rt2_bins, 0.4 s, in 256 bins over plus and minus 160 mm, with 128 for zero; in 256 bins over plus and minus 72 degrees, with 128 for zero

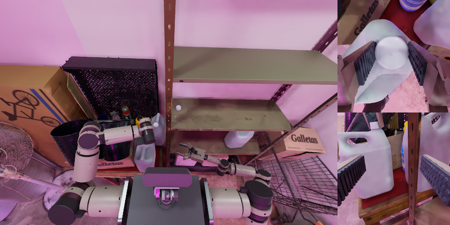R 331 -85 239, 36 93 -12, 92 -37 -10, 66. L 365 155 281, 16 13 -98, 65 -76 0, 38. Camera -69 10 1147, 62 -2 -78, 1 -100 3

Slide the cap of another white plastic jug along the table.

0 129 185 142 125 125 121 33 128 128 126 128 128 128 53
